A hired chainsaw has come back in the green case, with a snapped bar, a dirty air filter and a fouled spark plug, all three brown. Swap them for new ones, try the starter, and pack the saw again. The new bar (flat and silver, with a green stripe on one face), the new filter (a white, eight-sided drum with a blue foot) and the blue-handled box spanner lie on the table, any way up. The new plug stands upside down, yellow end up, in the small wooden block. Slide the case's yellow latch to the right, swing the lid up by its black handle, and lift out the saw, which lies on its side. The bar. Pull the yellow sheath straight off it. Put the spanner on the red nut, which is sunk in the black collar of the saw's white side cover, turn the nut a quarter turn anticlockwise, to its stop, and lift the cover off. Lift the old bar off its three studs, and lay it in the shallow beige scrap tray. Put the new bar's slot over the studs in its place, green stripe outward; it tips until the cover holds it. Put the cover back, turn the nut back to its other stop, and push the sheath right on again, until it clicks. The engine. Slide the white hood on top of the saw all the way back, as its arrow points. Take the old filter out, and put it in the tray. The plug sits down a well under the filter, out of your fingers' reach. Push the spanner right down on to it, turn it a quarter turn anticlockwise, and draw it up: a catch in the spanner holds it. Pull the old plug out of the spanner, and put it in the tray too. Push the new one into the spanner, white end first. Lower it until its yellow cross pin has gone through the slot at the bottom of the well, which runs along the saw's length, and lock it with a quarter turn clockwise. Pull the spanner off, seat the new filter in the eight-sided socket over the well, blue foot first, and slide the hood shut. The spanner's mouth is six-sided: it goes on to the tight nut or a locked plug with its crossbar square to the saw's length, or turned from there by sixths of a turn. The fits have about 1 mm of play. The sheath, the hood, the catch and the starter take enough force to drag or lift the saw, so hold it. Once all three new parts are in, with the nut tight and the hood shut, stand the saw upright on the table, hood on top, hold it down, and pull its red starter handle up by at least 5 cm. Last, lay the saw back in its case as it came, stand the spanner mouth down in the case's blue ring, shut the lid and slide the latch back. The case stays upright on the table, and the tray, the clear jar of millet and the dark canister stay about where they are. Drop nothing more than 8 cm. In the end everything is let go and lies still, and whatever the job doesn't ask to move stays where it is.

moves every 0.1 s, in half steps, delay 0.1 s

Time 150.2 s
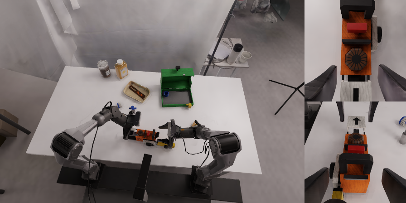C559 R507734341413547513515499599070 L477734345549587493486500401050

R498492500
R498492500
R498494500
R498496502
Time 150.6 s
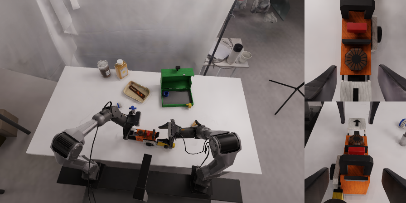C559 R507733340412546513514499599070 L476734345549587493486500401050

hold
hold
hold
hold
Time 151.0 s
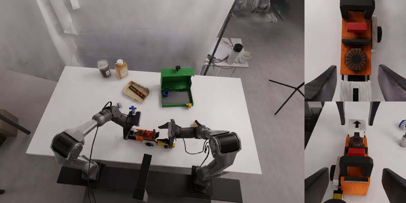C559 R506733341412545513514499599070 L476734345549587493486500401050

hold
hold
L508512500
L516526499
L524536499500502500500
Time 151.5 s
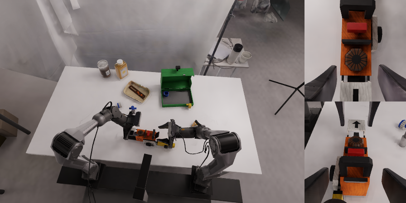C559 R506733341412545513514499599070 L477735344549587493486499401050

L528540498
L526536499502504500500
L522532501
L514518501
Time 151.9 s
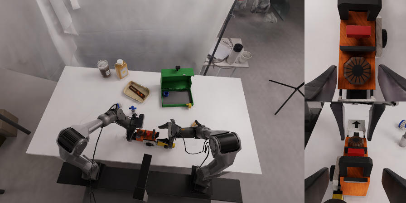C559 R506733341412545513514499599070 L481741344549587492486499401050

L508508500
hold
hold
hold
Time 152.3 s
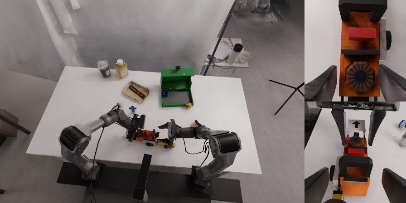C559 R506733341412545513514499599070 L482743345549587493486499401050

hold
L500500498500504500460
L500500500500502500460
L500500500500502500465
L500500500500500500467
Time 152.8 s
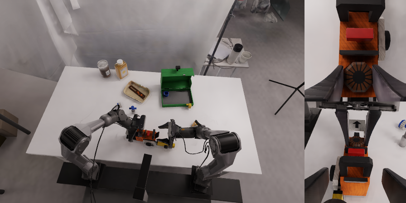C559 R506733341412545513514499599070 L482743344549587493485500401034

L500500502500500500467
L500500500500500500467
L500484502
L498468502
L500452504
L498438506502498498490
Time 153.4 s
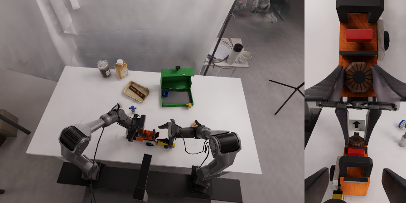C559 R506733341412545513514499599070 L482741344549587492485499401034

L504426540500486500490
L508420574500476502490
L503430594500466504490
L497452594498464506490
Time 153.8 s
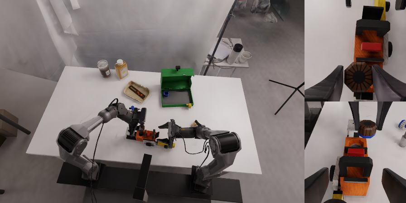C559 R506733341412545513514499599070 L485729353550587497495500400034

L492468583498466506490
L489476583498466506490
L485480587498462506490
L484482575500466506490
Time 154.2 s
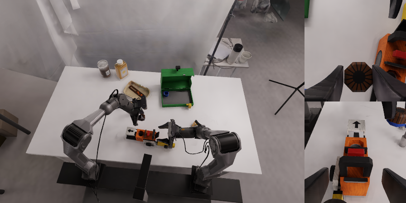C559 R506733341412545513514499599070 L484725367547588505514498401034

L480486579500464506490
L479488583500462506490
L480490573502468504490
L476494575502466504490
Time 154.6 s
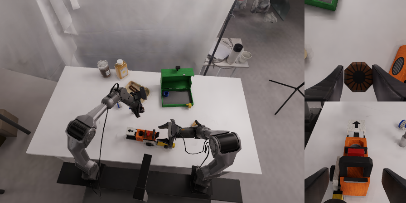C559 R506733341412545513514499599070 L483725377543590511530497405034

L475496584504462504490
L476494573504466502490
L472498580506464502490
L471500586506462502490
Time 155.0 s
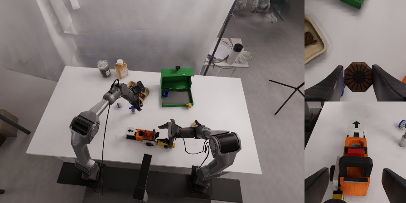C559 R506733341412545513514499599070 L480727388538591517548497412034

L474498578508466500490
L470500580508464500490
L467504584508462500490
L470502576508466500490
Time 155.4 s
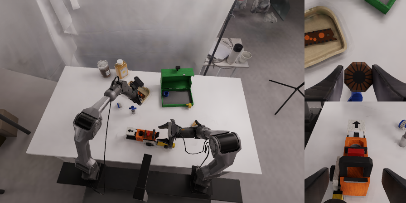C559 R506733341412545513514499599070 L476729398534591524562498421034

L466506578510464499490
L464510582510462499490
L466508576512466499490
L462514576512464497490
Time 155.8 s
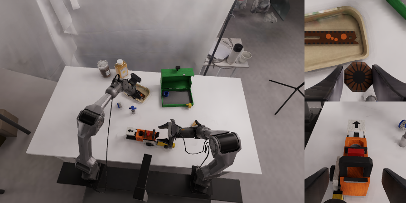C559 R506733341412545513514499599070 L472734408528591530576499435034

L460518580512464497490
L462516576512466495490
L464518570512470497490
L467516560512474497490
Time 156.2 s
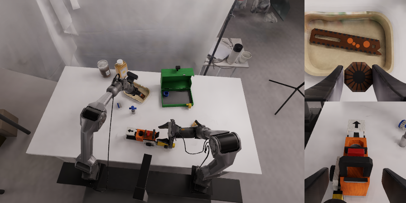C559 R506733341412545513514499599070 L467740418523590537586499449034

L471512556512476497490
L473508548512480497490
L476502543512484497490
L482492535512488497490
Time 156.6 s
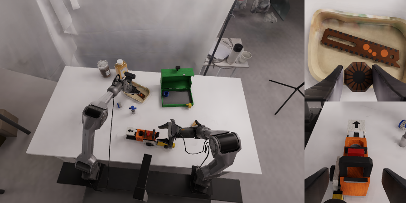C559 R506733341412545513514499599070 L464746424519590540592499460034

L484490533510490499490
L486490531510490499490
L484490529510492499490
L484490529510492499490
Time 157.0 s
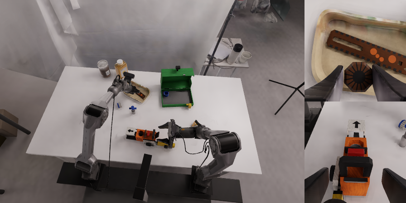C559 R506733341412545513514499599070 L462749426517589542593499465034

L484490529510492499490
L486490529510492499490
L487486525510494499490
L489480523510496499490
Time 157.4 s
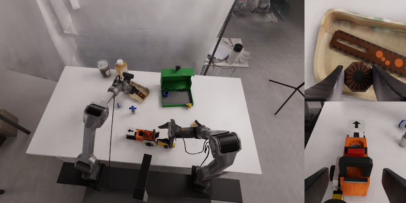C559 R506733341412545513514499599070 L461751427516589543594499467034

L491478521510496499490
L491478519508498500490
L491478519508498500490
L491478519508498500490
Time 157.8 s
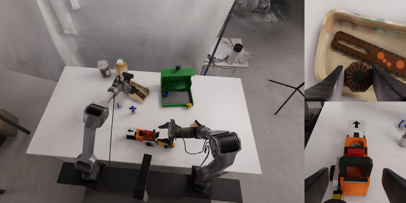C559 R506733341412545513514499599070 L461751428516588544595499468034

L493482514506498500490
L497486510
L498492504
L500494502
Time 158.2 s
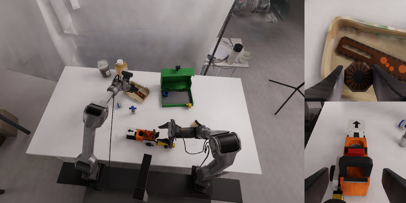C559 R506733341412545513514499599070 L460749430516587546595500469034

L500496500
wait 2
L502518500
L502538500
L502552500
L502566494
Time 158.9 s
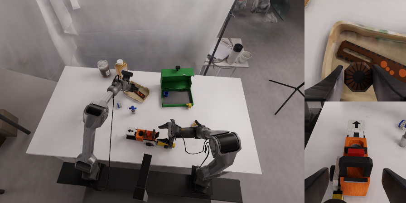C559 R506733341412545513514499599070 L460749431516586549595500469034

L501554490
L501536490
L503522490
L503520490
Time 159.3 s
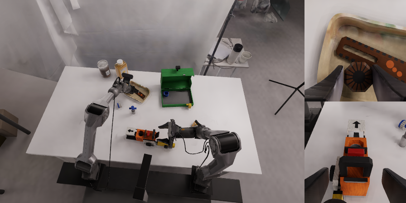C559 R506733341412545513514499599070 L460755431516586548595500469034

L503520490
L503520490
L504516492496502502514
L504512494498502502511
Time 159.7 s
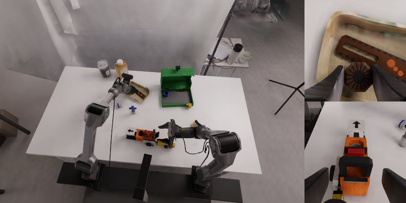C559 R506733341412545513514499599070 L460756431516587548595500469035

L502506496500502500508
L502504498
hold
hold
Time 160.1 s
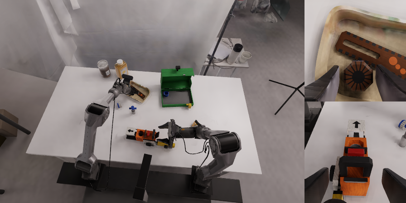C559 R506733341412545513514499599070 L459757430515587547595500469044

L500470496
L500440494500502500500
L500414468496516502500
L503396446496528502500
